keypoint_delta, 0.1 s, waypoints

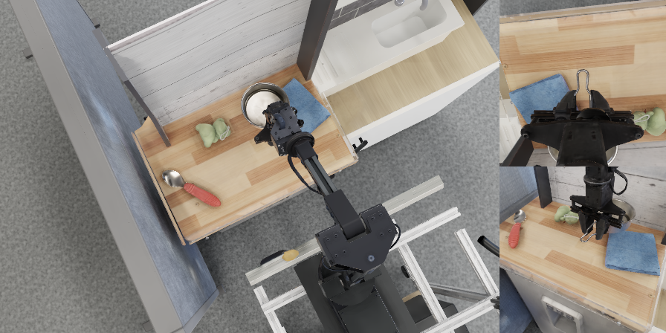R 54 986 226, 1 100 0, -93 1 -36, 22. Camera 1053, 0 99 17, 100 0 0

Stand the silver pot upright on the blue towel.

R500510503479501486518500514
